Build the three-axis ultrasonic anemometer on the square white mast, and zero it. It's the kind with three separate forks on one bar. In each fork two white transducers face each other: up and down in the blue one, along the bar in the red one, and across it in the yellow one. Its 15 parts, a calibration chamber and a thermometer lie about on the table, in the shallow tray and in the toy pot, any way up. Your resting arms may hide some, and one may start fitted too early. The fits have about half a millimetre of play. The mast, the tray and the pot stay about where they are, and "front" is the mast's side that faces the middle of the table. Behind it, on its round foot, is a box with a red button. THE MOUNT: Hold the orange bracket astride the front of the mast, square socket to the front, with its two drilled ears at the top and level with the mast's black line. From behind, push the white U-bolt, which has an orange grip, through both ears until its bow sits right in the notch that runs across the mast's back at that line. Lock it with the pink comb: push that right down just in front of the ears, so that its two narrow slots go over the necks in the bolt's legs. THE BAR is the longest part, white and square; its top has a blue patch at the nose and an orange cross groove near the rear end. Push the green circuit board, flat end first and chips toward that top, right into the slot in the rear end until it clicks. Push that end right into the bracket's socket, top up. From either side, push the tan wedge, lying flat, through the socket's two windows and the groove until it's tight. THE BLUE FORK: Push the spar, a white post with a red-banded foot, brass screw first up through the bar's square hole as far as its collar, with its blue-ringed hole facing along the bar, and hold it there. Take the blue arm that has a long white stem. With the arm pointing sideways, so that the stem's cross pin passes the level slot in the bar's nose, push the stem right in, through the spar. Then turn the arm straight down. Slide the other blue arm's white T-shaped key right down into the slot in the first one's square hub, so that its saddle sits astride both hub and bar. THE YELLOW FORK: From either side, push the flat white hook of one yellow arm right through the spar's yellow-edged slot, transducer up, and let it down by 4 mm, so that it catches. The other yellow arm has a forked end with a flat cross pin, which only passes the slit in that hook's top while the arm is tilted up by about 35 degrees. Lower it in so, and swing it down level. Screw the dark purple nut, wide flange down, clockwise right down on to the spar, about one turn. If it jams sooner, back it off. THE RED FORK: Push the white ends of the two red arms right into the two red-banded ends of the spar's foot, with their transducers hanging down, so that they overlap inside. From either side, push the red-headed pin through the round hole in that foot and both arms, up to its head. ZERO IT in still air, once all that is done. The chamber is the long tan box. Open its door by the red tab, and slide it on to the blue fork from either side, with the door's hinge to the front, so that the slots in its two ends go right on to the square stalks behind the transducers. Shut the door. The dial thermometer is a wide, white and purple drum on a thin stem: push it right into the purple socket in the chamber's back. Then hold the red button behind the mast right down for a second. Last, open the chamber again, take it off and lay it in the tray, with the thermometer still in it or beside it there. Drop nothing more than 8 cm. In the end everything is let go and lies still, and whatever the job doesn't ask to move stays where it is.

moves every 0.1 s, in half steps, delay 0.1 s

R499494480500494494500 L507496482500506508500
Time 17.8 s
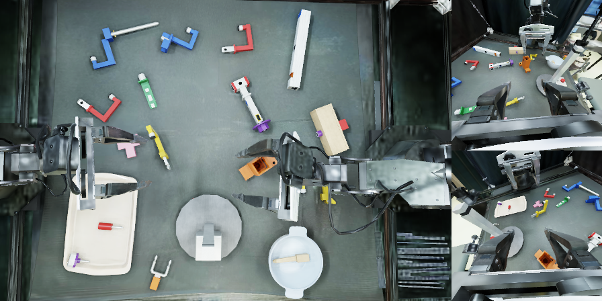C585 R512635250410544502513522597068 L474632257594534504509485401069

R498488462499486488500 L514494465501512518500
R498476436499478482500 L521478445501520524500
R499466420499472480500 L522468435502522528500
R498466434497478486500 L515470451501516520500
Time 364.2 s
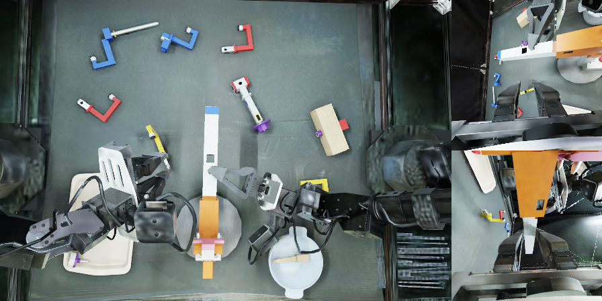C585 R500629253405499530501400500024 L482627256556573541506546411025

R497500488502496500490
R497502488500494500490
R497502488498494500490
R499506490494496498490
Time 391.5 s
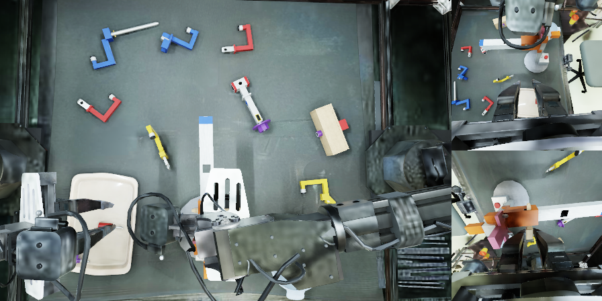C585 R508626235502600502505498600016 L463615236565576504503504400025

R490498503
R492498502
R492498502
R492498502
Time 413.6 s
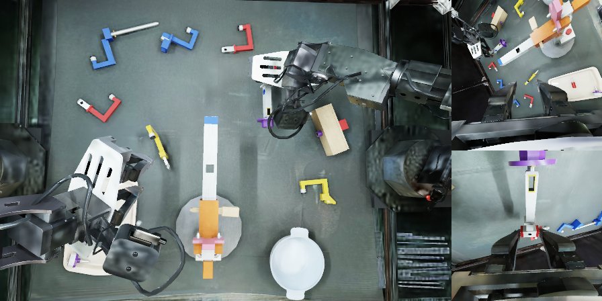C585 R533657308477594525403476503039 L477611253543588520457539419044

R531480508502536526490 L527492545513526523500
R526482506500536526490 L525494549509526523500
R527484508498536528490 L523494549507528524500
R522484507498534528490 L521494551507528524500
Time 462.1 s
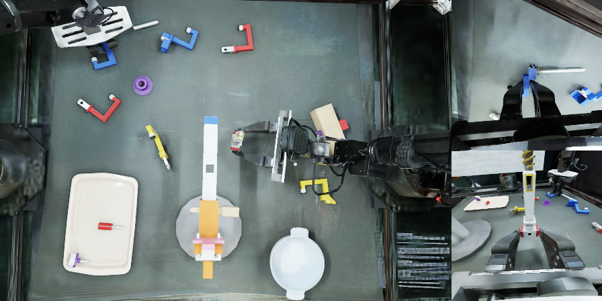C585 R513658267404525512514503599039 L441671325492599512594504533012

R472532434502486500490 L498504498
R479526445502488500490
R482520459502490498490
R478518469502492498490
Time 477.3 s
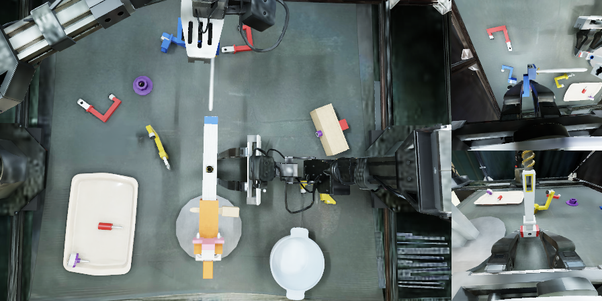C585 R500666254403526503503502600039 L495635313499600496495496400012

L500476500
L500476502
L500476500
L498478500
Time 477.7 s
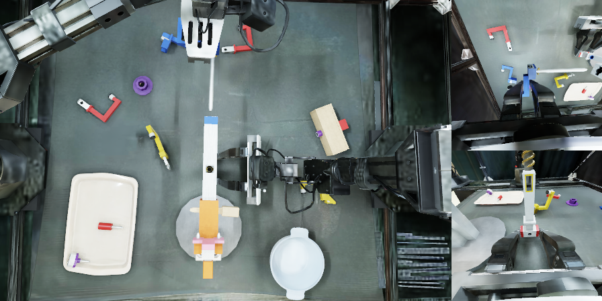C585 R500666254403526503503502600039 L495635313499600496495496400012

L500476500
L498476502
L498476502
L500478500
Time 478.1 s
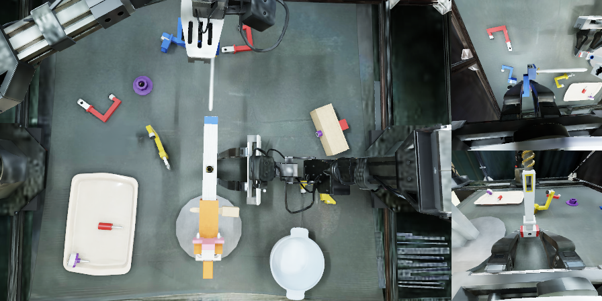C585 R500666254403526503503502600039 L495635313499600496495496400012

L500476500
L498478502
L500480502
L500484500
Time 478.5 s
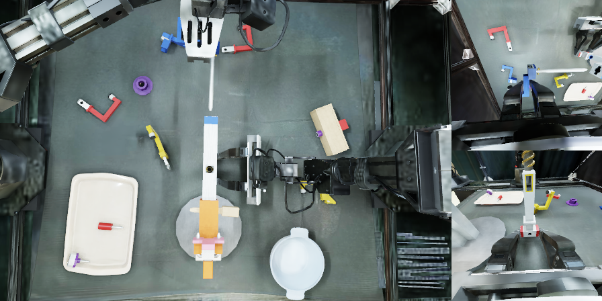C585 R500666254403526503503502600039 L495634313500600496495496400012

L500482500
L500482500
L500484500
L500484500
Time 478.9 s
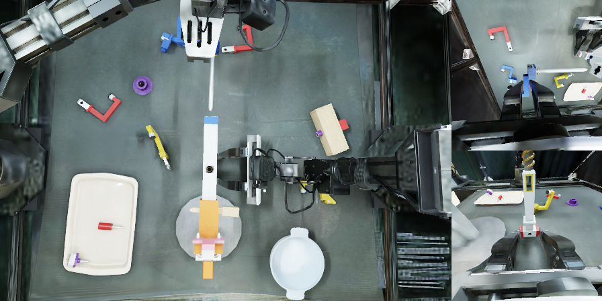C585 R500666254403526503503502600039 L495634313500600496495496400012

L500484502
L500484500
L500484500
L500484502
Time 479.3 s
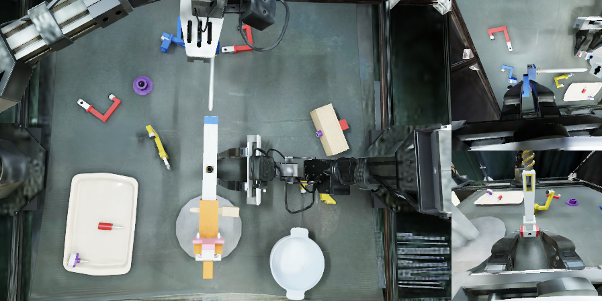C585 R500666254403526503503502600039 L495634313500600496495496400012

L500484500
L500484500
L500484500
L500484500
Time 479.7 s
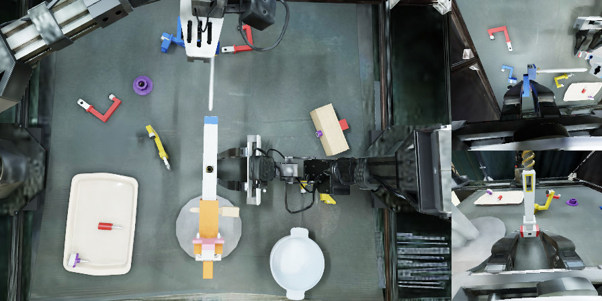C585 R500666254403526503503502600039 L495634313500600496495496400012

L500484500
L500484500
L500484500
L500484500
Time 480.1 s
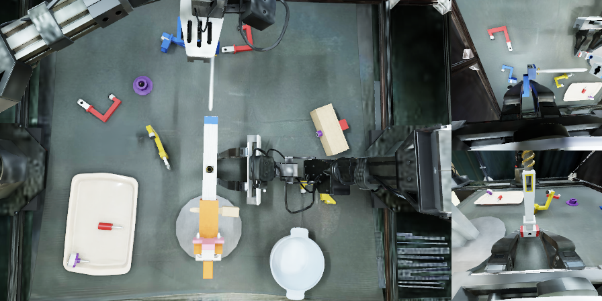C585 R500666254403526503503502600039 L495634313500600496495496400012

L500484502
L500484500
L500484500
L500484500
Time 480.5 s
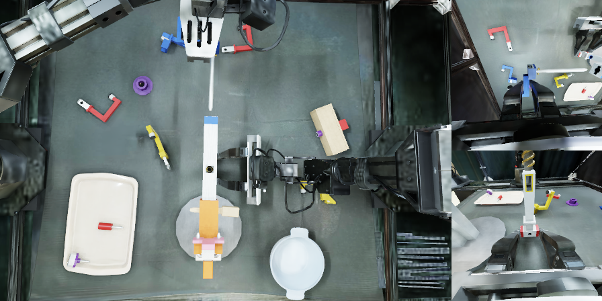C585 R500666254403526503503502600039 L495634313500600496495496400012

L500484502
L500484500
L498484502
L500484502
L500484500
L500484500
L500484502
L500484500
L500484500
L500484500
L500484500
L500484500
L500488500
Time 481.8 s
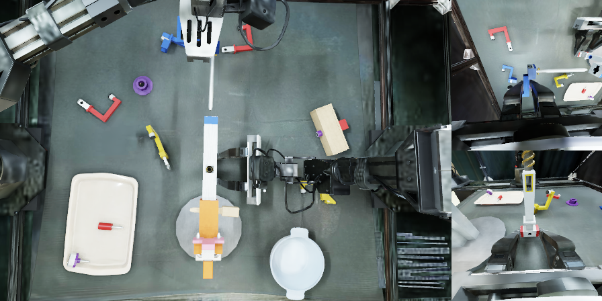C585 R500666254403526503503502600039 L495633313501600497495497400012

L500494502
L500494500
L498494502
L500496496
L501494490500498498490
L501494488
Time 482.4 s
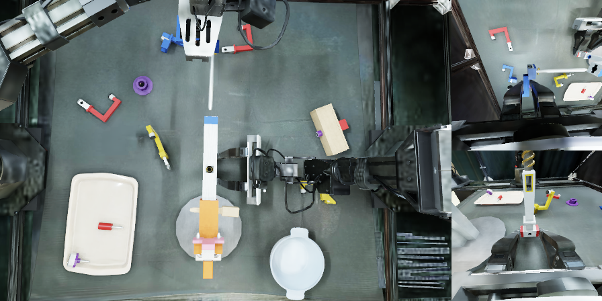C585 R500666254403526503503502600039 L495633313501600497495497400012

L505494482498496498490
L503496482
L503496478
L503498482
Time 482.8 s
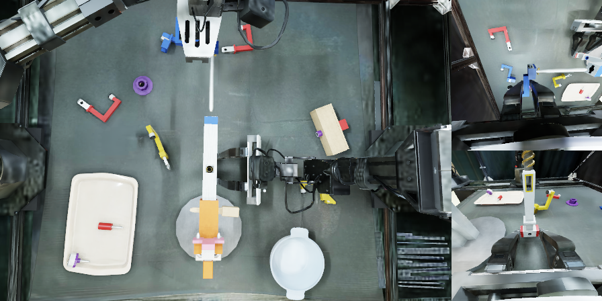C585 R500666254403526503503502600039 L495632312502600496498496400012

L505496486
L505496490
L504498492
L504496492
L504498492
L504496492
L504496492
L504496494
L504500494
L504498494
L504498494
L504500494
L504498494502500500490
L502494496
L504494496
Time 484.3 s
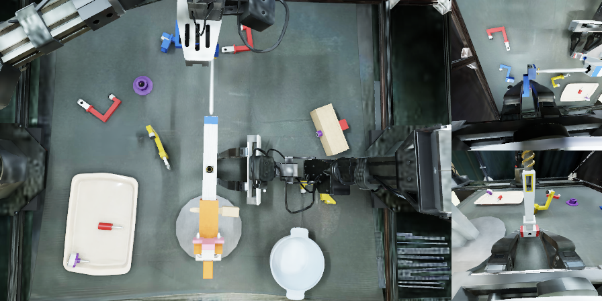C585 R500666254403526503503502600039 L495632311502600496498496400012

L504494496
L504496494
L503496490504500500490
L501496490
L503496488
L503496488
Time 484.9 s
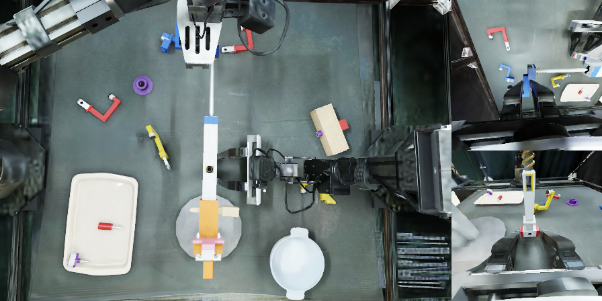C585 R500666254403526503503502600039 L495632310502600497498497400012

L501500488
L501500490
L501498488
L501498488
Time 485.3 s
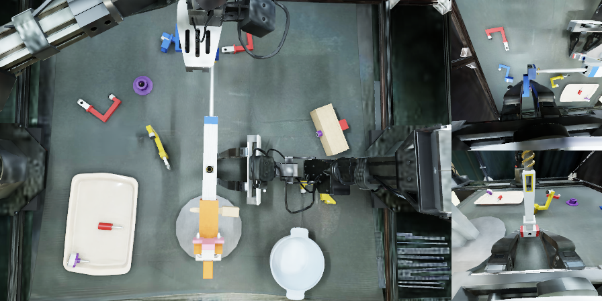C585 R500666254403526503503502600039 L495632309502600498498498400012

L501498490
L501498490
L503500488
L503500488
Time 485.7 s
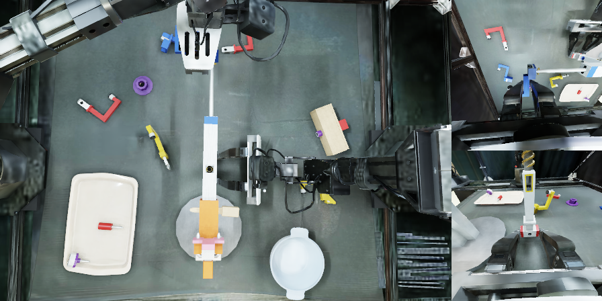C585 R500666254403526503503502600039 L495632308502600498498498400012

L505500488498502500490
L504498492
L502500492
L502500496
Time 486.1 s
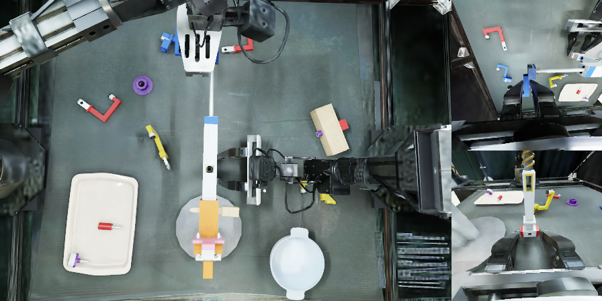C585 R500666254403526503503502600039 L495632307501600497498497400012

L504498494
L502498496
L502498496
L504498494
L504498496
L502500496
L504498494
L502498496
L502498496
L504498496
L502498496
L504498496
L504498496500500502490
L504496494
L506498492
L506502492
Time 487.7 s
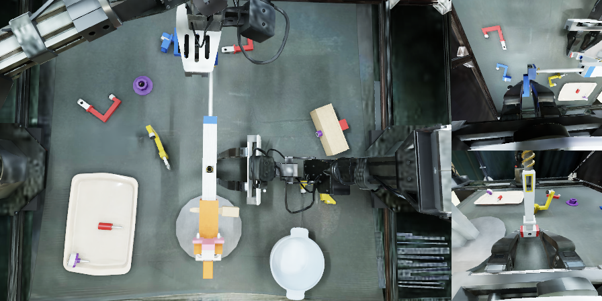C585 R500666254403526503503502600039 L494631307501600497498497400012

L505502486
L503500484
L503502478
L502500474
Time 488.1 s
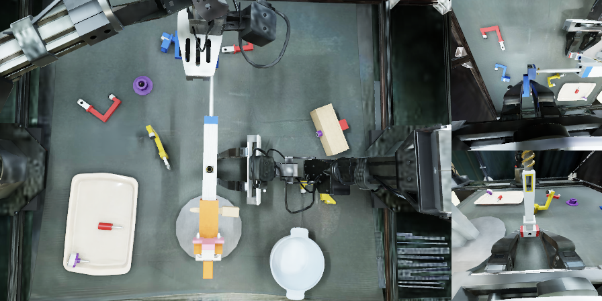C585 R500666254403526503503502600039 L495631305500600497498497400012

L502498470
L500500470
L501500478
L501500482
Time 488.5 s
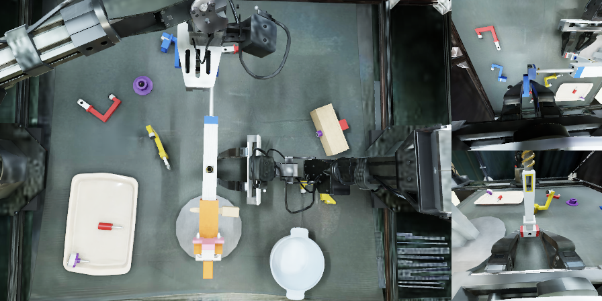C585 R500666254403526503503502600039 L495631301500600497498497400012

L501500484
L501500482
L501500480
L501500478
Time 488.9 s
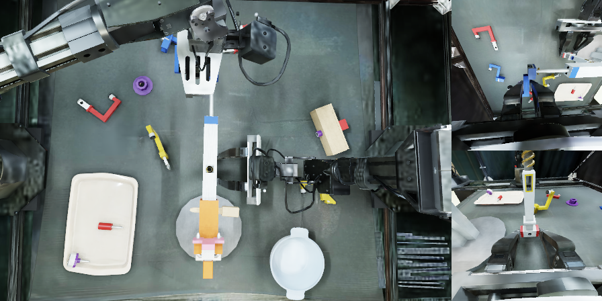C585 R500666254403526503503502600039 L495631298500600497498497400012

L501500484
L503498490
L504500492
L502500494
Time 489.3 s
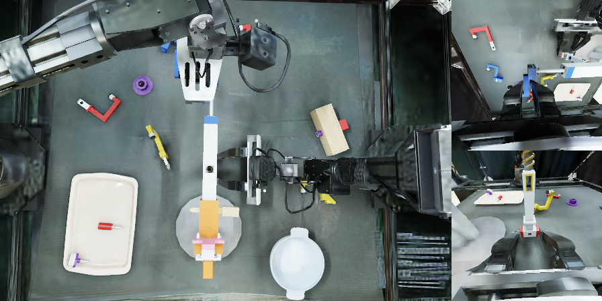C585 R500666254403526503503502600039 L495631296500600497498497400012

L502500494
L502500496
hold
L502502496
L502500496
L502500496
hold
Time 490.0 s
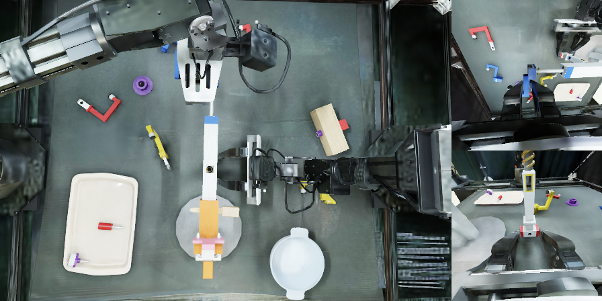C585 R500666254403526503503502600039 L495631296500600497498497400012

hold
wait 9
L502498496502502502490
L502494494504502504490
L501494488
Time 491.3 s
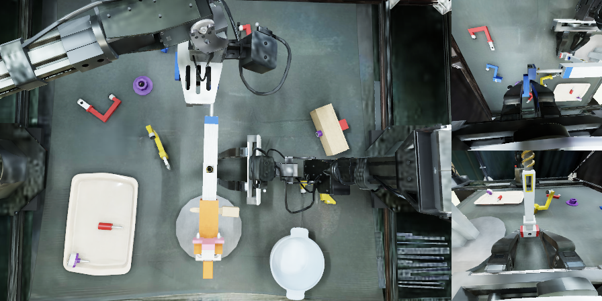C585 R500666254403526503503502600039 L495631295500600498497498400012

L503496486
L503498486
L501498484
L501500484
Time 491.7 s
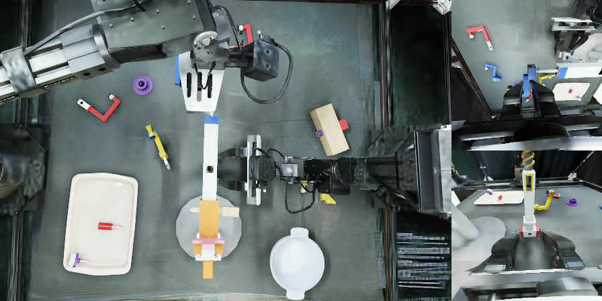C585 R500666254403526503503502600039 L495631293499600499497499400012

L501500486
L501500490
L500502492
L500500496
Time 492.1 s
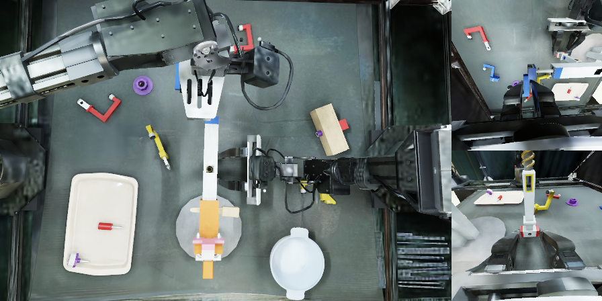C585 R500666254403526503503502600039 L495630290499600499497499400012

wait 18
R500500504498502500490
R502500506498504500490
hold
hold
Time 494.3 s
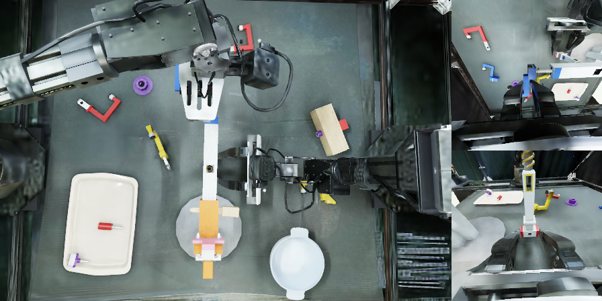C585 R500666254404526503504502600039 L495630290499600499497499400012

R500494500
R500494498
R500490498
R500486496
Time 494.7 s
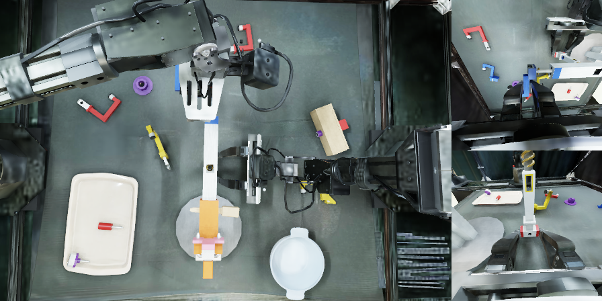C585 R500666255404526504505502600039 L495630290499600499497499400012

R500486496
R500486496
R498486496
R498486496
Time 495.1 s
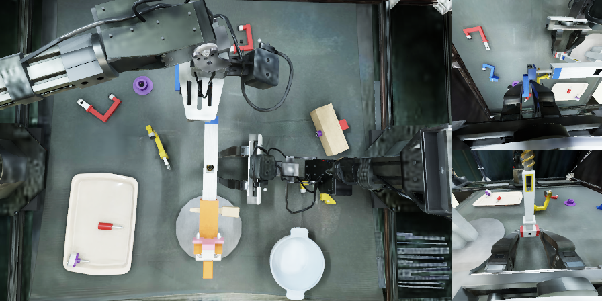C585 R500665255404526504505502600039 L495630290499600499497499400012

R498486496
R500486496
R500486496
R500486496
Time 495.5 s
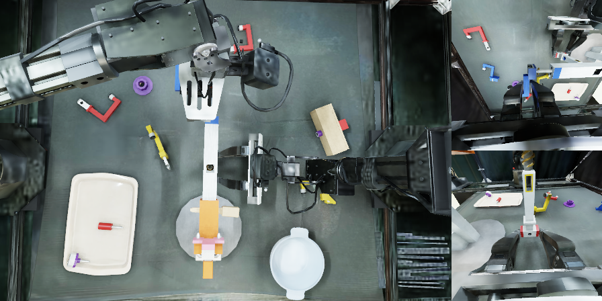C585 R500663255404526504505502600039 L495630290499600499497499400012

R498486496
R500486496
R498484496
R498484496
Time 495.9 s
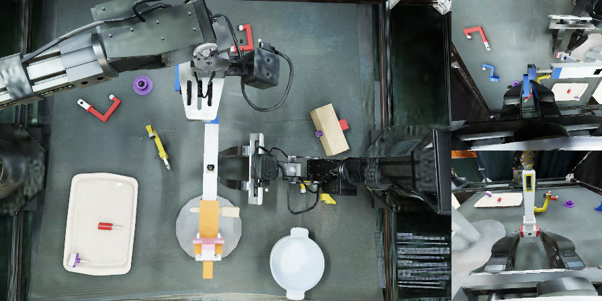C585 R501663255404527504505502600039 L495630290499600499497499400012

R498482496
R498480496
R496478494
R496476496
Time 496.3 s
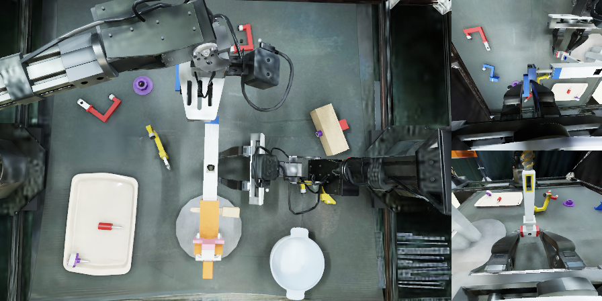C585 R501662254404528504505502600039 L495630290499600499497499400012

R496474496
R494474496502498506490
R492470496502498508490
R492470498500498508490
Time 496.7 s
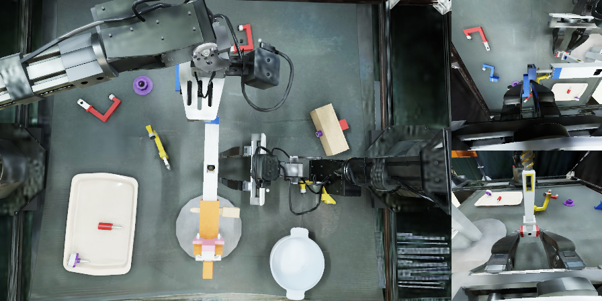C585 R502662254404529504505502600039 L495630290499600499497499400012

R490472497500498508490
R490470499501500510490
R490472497501498510490
R490472499501500510490
R490472499501500510490
R490472499500500508490
R488470497501498510490
R490472497501498510490
R490472497500500508490
R490472499500500508490
R490472499500500508490
R490472497501498510490
R490472497501498510490
R486476497501500512490
R484480495501500512490 L500504500
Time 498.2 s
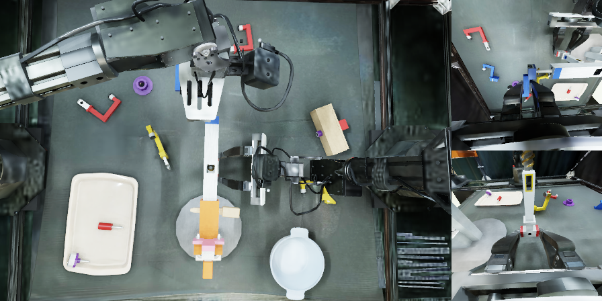C585 R502662254405529504505502600039 L495630290499600499497499400012

R482482495501500516490
R480484493501500516490
R482482495501500514490
R484482497501500510490
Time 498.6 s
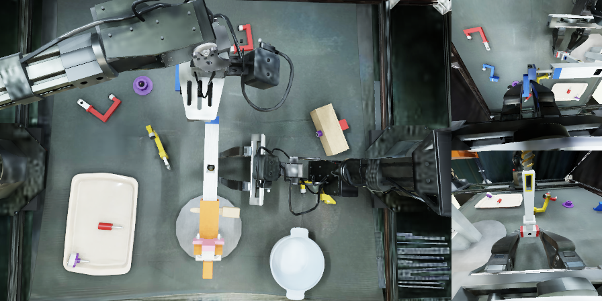C585 R501662254403525505506502600039 L495630290499600499497499400012

R486484499500500508490
R484484499500500508490
R484486497500498506490
R484484497500498506490
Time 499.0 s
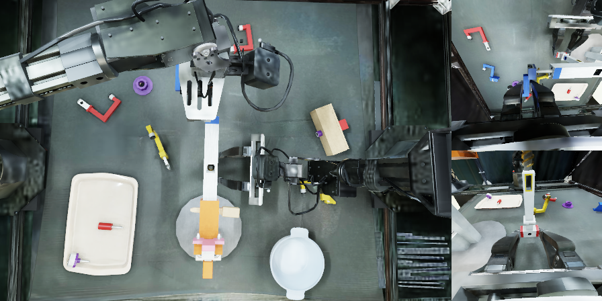C585 R501662254403524505506503600039 L495630290499600499497499400012

R484484495500498506490
R486486495
R492486496
R492488494
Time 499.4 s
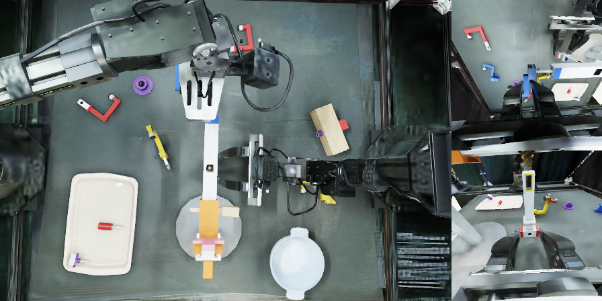C585 R500662254403524505505502600039 L495630290499600499497499400012

R492488496
R492488498
R492488498
R492488498
R492486498
R494490498
R492488498
R494488498
R492488498
R492488498
R492488498
R492488498
R492488500
R492488500
R492486500
R490486499500500506490
R490484497500500508490
R490482497501502512490
R490480495501502514490
R492484496501500510490
R494492500
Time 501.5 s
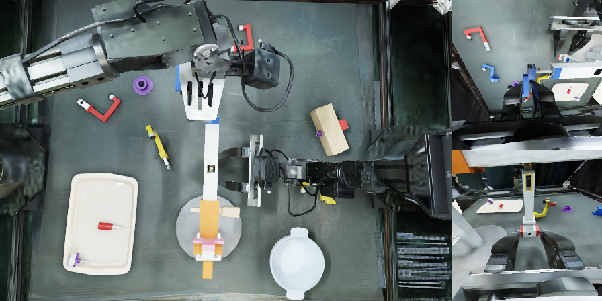C585 R500660254402519506506503600039 L495631290499600499497499400012

R492494502
R492494502
R490496503
R488496503502498500490
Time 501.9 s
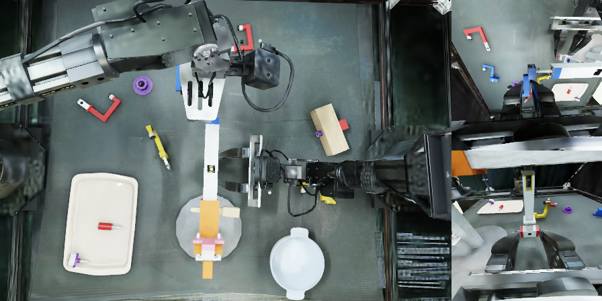C585 R499659254402518505506503600039 L495631290499600499497499400012

R490496501
R492496498
R494492498500500504490
R496492494
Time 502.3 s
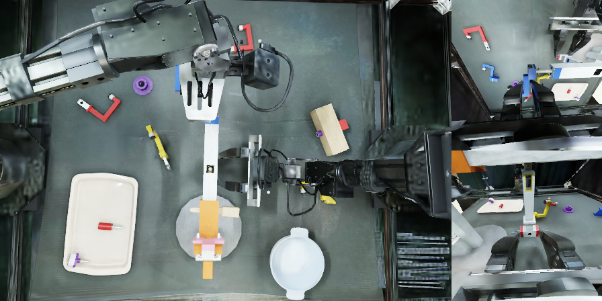C585 R499660254402519505505502600039 L495631290499600499497499400012

R494492498
R494494500
R496498500
R496496500
R496498500
R496498500
R496498500
R496496500
R496496500
R496498500
R496498500
R496498500
R496496500
R496498500
R496498500
R496502502
R496506504500502502490
R496510504
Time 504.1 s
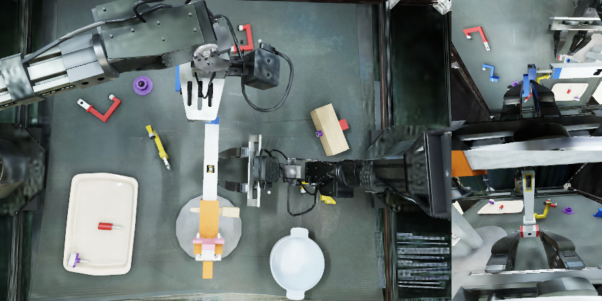C585 R499659254402518505505502600039 L495631290499600499497499400012

R496510504
R494510502
R494510502
R494510502
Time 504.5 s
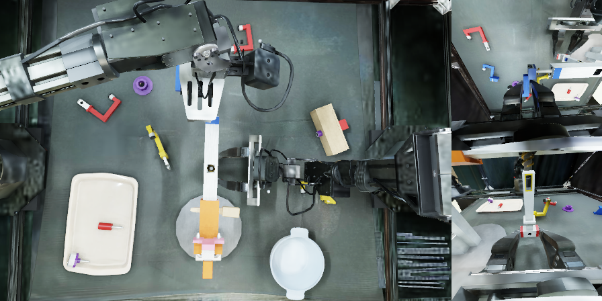C585 R499662254402518505506502600039 L495631290499600499497499400012

R494508502
R494508502
R494510502
R494508502
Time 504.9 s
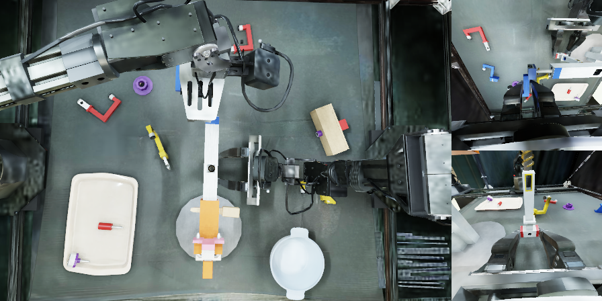C585 R500664254402518505506502600039 L495631290499600499497499400012

R494508502
R494504502
R494500502
R494498502
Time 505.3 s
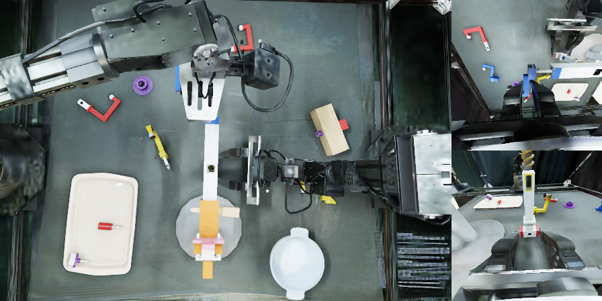C585 R500666254402518505506502600039 L495631290499600499497499400012

R494498502
R494498502
R494498502
R494498500
R494496502
R494496502
R494498502
R494496502
R494496502
R492496502
R494496502
R492498502500502500490
R492498502
R492496502
R494496500
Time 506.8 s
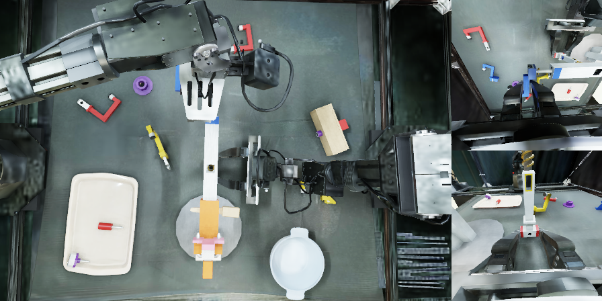C585 R500666254402519506507502600039 L495631290499600499497499400012

R496494500500500500490
R498492500
R498490500
R498486500
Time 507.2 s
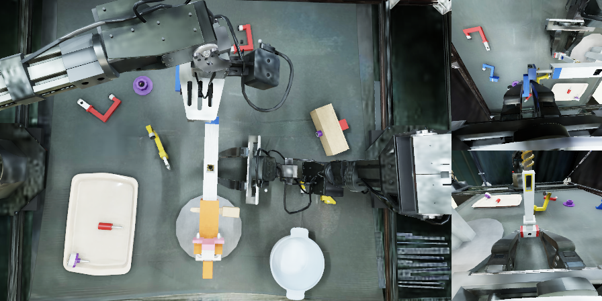C585 R500666255402520506507502600039 L495631290499600499497499400012

R498486500
R498484500
R498484500
R498484500
